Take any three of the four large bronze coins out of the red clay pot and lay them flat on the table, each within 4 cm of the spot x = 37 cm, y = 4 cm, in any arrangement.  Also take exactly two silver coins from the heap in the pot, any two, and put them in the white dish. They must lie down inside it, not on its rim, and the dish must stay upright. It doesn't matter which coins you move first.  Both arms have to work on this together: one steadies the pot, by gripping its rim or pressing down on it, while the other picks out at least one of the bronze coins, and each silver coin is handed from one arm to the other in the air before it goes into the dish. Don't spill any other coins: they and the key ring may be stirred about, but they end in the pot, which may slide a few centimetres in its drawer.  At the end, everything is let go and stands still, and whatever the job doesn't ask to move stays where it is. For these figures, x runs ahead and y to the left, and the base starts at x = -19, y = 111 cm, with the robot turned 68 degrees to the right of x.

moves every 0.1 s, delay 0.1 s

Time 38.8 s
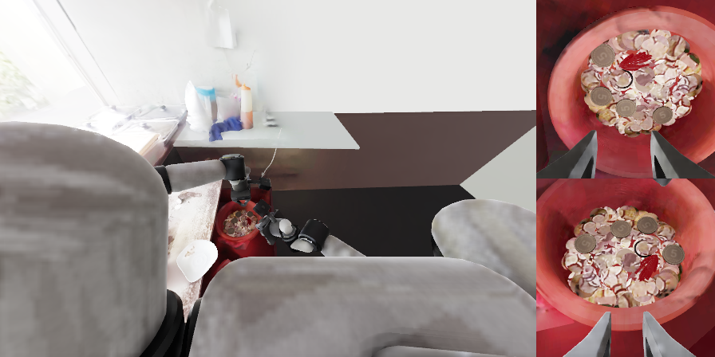C544 R490641328436563543556501583019e586599256 L476631348501600499511499401034e425547289

R492508502 L497500502
R494505503 L497500502
R497506503 L497500502
R496505502 L498499501
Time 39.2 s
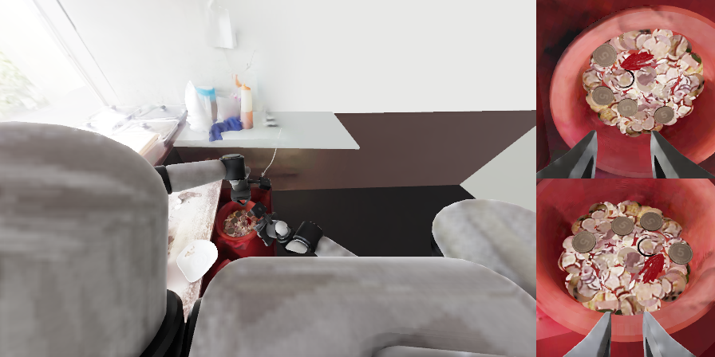C544 R488644329436564543556500583019e583600257 L475631348501600499511499401034e425547289

R495505502501501500500
R495505501
R496503502
R497501500
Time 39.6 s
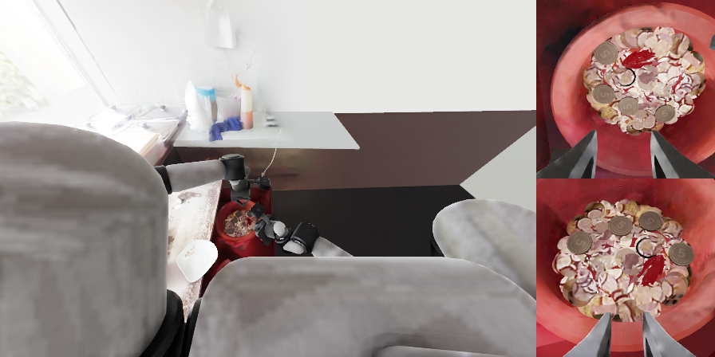C544 R486646330437564544557500582019e582601257 L475631348500600499511499401034e425547289

hold
hold
hold
hold
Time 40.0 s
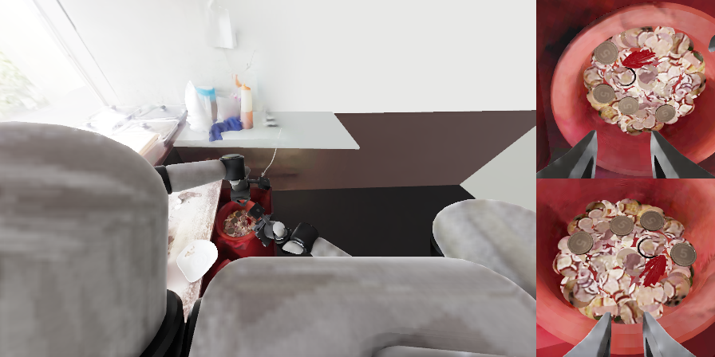C544 R486646330437564544557500582019e582601257 L475631348500600500512499401034e425547289

hold
hold
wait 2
R501501500
hold
